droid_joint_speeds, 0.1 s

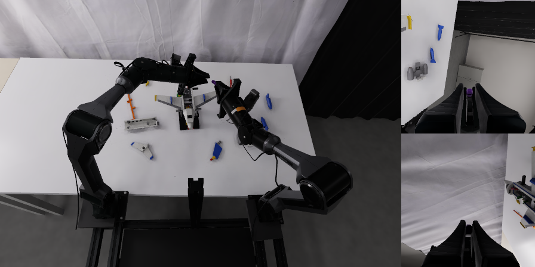R joints 26 75 -38 17 -29 95, 353 -100 302, 91 42 -8, -20 25 -95, 10. L joints -24 105 -88 -77 55 -4, 382 -47 312, 19 -93 -33, 18 -29 94, 16. Camera -191 -29 918, 49 -1 -87, 2 -100 2

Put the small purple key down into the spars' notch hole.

[0.00, 0.00, 0.00, 0.00, 0.00, 0.00, 1.00, 0.06, -0.07, 0.08, 0.00, 0.06, 0.02, 0.84]
